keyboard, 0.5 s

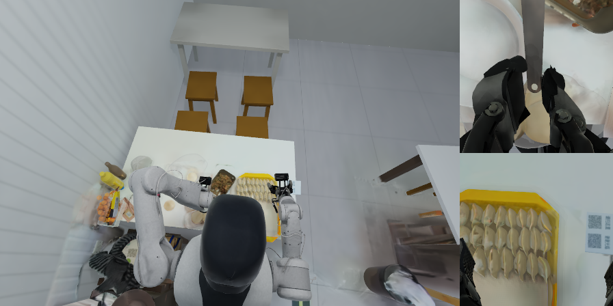R 301 1146 402, -1 58 81, 100 -3 3, 120. L -110 1239 333, 2 96 29, 100 0 -8, 12. Camera 1364, 2 89 46, 100 -2 0

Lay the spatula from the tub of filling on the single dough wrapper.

L> a55 f1 s7 i1 e6 l1 x12
